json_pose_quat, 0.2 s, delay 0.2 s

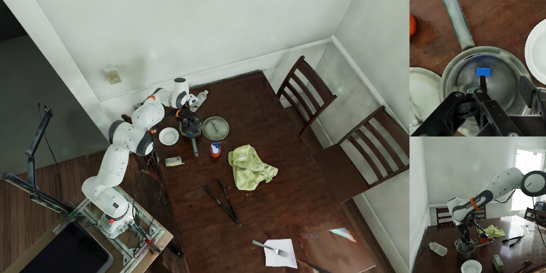R 644 71 142, -21 -25 -95, -51 85 -11, 45. Camera 60 -588 1692, 34 29 -89, 64 -76 0
{"arm": {"position": [0.644, 0.071, 0.142], "rotation": [0.136, 0.253, -0.953, 0.093], "gripper": 0.045}}

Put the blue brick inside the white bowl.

{"arm": {"position": [0.675, 0.074, 0.128], "rotation": [0.152, 0.299, -0.937, 0.101]}}
